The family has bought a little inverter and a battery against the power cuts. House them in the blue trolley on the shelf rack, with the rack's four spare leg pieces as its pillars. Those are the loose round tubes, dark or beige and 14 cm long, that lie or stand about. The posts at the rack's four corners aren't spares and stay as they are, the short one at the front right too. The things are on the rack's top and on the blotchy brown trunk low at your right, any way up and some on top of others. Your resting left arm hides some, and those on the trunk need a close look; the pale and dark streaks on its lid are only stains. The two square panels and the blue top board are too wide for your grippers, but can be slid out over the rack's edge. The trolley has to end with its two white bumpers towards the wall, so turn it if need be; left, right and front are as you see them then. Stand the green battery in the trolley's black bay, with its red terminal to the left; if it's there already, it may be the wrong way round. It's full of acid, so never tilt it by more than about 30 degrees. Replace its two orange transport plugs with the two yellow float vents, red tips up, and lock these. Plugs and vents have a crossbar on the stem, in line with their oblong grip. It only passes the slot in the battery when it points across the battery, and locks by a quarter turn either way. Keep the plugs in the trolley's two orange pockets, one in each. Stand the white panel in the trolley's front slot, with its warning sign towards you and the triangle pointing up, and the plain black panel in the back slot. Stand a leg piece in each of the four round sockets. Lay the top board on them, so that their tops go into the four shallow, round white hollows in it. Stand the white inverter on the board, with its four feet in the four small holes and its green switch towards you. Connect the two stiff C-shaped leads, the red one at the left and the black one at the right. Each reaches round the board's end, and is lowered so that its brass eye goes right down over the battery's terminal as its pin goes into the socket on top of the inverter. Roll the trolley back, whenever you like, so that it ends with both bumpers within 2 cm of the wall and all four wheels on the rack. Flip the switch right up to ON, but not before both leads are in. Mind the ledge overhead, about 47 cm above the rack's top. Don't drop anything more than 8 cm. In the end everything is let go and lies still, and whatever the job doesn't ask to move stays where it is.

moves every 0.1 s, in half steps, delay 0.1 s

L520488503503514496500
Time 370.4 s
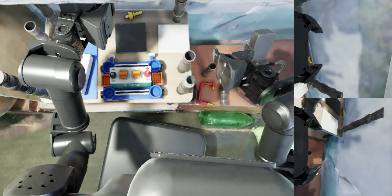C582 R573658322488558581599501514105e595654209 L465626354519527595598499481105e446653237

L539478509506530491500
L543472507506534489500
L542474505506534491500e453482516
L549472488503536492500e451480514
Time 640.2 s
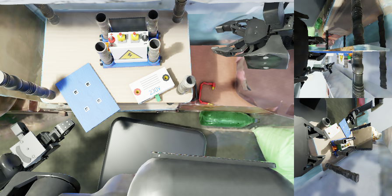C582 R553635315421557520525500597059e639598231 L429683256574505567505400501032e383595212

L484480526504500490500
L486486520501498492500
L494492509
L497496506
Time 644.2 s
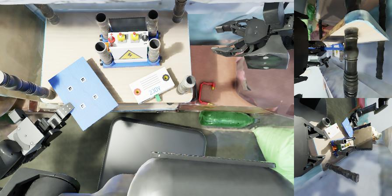C582 R553635315421557520525500597059e639598231 L435663268569495572500400493010e384582225

L524386514517480493491
L530392525517474493491
L537396535520470491491e498466473
L549426545516468489491e484518449
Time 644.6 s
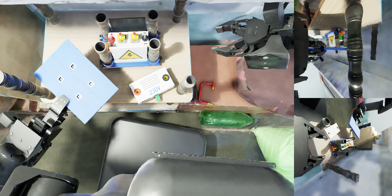C582 R553635315421557520525500597059e639598231 L441642273555483582498402480010e385575228

L554458554513464486491
L547480546508470487491
L540490539506478491491
L535496534503482494491
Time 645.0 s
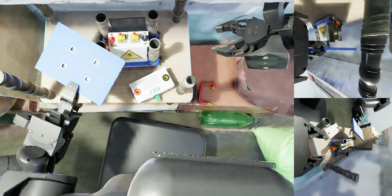C582 R553635315421557520525500597059e639598231 L450638283535476590497403475010e383588217

L535496532503480494491
L537494531503480496491
L539492531501480496491
L539492531500480498491
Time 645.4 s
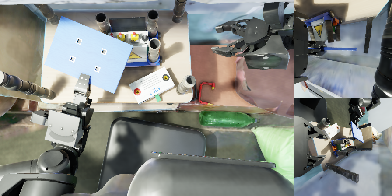C582 R553635315421557520525500597059e639598231 L458638289522475594498403475010e387609207

L540494529500480498491
L544494528498480498491
L548494528496480499491
L550492529496482499491
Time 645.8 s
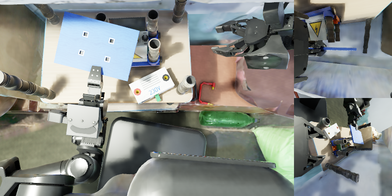C582 R553635315421557520525500597059e639598231 L467637295508478597501403478010e400632204

L548492528496482499491
L548496530494484499491e596578496
L550498531492486499491e600568482
L541500531490484498491
